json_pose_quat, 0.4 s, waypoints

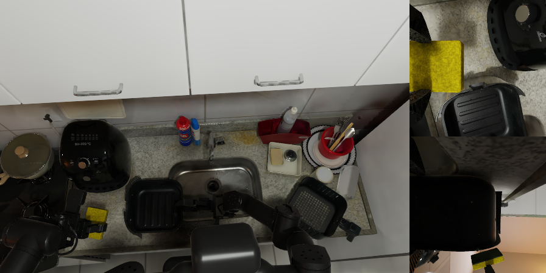R 322 168 46, 4 100 -1, -1 1 100, 91. L 239 443 225, 25 -8 -96, -24 -97 2, 65. Camera 40 38 1377, 42 -2 -91, -6 -100 0
{"right": {"position": [0.322, 0.168, 0.046], "rotation": [0.018, 0.013, 0.710, 0.704], "gripper": 0.091}, "left": {"position": [0.239, 0.443, 0.225], "rotation": [0.024, 0.984, -0.120, 0.131], "gripper": 0.065}}

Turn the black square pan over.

{"right": {"position": [0.318, 0.171, 0.085], "rotation": [0.019, 0.012, 0.771, 0.636], "gripper": 0.076}, "left": {"rotation": [0.023, 0.984, -0.120, 0.127], "gripper": 0.054}}
